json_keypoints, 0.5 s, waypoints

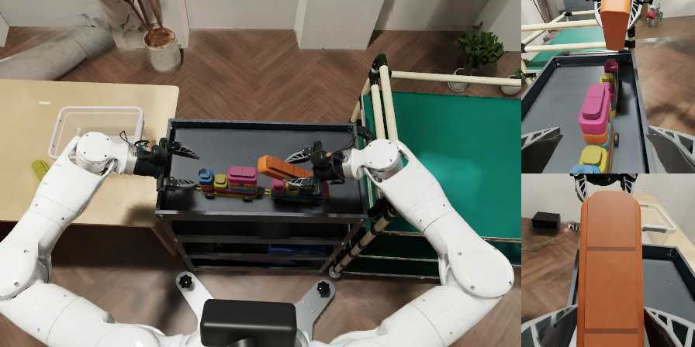R 469 -81 309, 6 88 -47, 99 0 13, 42. L 465 173 305, 11 -88 -45, -99 -8 -7, 67. Camera 8 -3 1199, 45 0 -89, 4 -100 3
{"right": {"points": [461.8, -186.5, 365.7, 438.6, -80.7, 305.5, 499.9, -80.8, 313.3]}, "left": {"points": [452.0, 278.8, 359.6, 421.7, 169.0, 302.0, 508.2, 176.2, 308.3]}}

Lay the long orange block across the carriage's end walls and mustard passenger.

{"right": {"points": [471.4, -191.2, 357.6, 469.4, -97.5, 281.9, 489.3, -97.5, 284.0]}, "left": {"points": [451.0, 333.5, 372.7, 426.1, 233.2, 297.4, 513.1, 247.8, 301.0]}}
